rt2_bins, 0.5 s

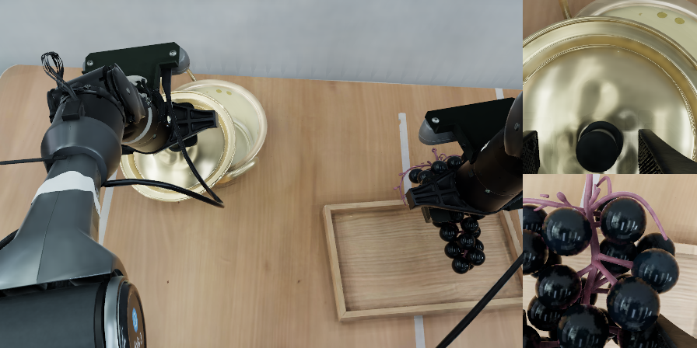R 286 -174 104, 11 5 -99, 26 -97 -2, 65. L 359 201 111, 42 -8 -90, 12 -98 15, 56. Camera -1 47 707, 46 4 -89, 8 -100 0

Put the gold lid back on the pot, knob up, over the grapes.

0 128 128 128 128 128 128 114 130 128 120 128 128 128 111
